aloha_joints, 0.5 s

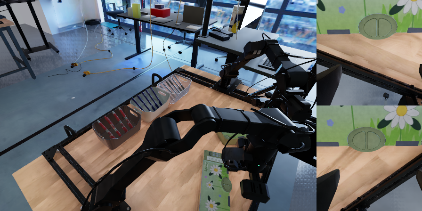R joints 42 129 115 -75 0 172, -289 -126 103, -1 0 -100, -66 -75 1, 80. L joints -42 127 113 -75 0 -157, -296 137 106, -1 -1 -100, 41 -91 0, 80. Camera -258 517 629, 49 -59 -64, -77 -63 0
[-0.727, 2.220, 1.970, -1.304, -0.006, -2.736, 1.00, 0.727, 2.255, 2.002, -1.317, 0.001, 3.010, 1.00]

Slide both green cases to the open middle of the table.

[-0.709, 2.254, 1.794, -1.082, -0.005, -2.765, 1.00, 0.724, 2.290, 1.833, -1.092, 0.012, 3.004, 1.00]
